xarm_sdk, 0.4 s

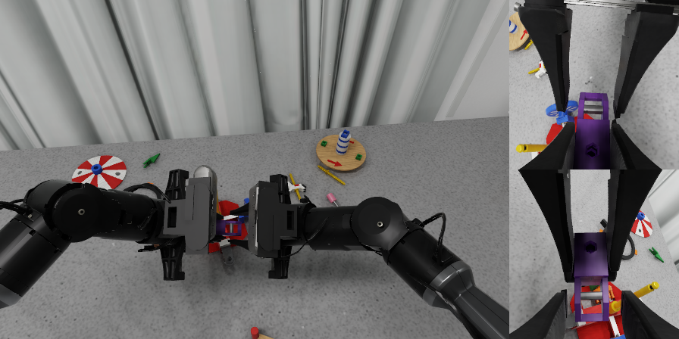R 305 -38 179, 37 76 -53, 88 -11 46, 37. L 299 1 193, 30 -64 -71, -89 9 -46, 22. Camera 2 -30 654, 66 -7 -75, -10 -99 0
right.set_servo_cartesian([304.6, -37.7, 179.0, 138.8, -45.6, 114.8])
right.set_gripper_position(313)
left.set_servo_cartesian([299.3, 0.5, 193.1, -147.2, -32.5, -114.8])
left.set_gripper_position(186)

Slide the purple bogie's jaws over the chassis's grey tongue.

right.set_servo_cartesian([306.0, -35.6, 175.0, 139.1, -45.1, 115.0])
right.set_gripper_position(306)
left.set_servo_cartesian([299.2, 0.5, 193.0, -147.1, -32.6, -114.9])
left.set_gripper_position(0)
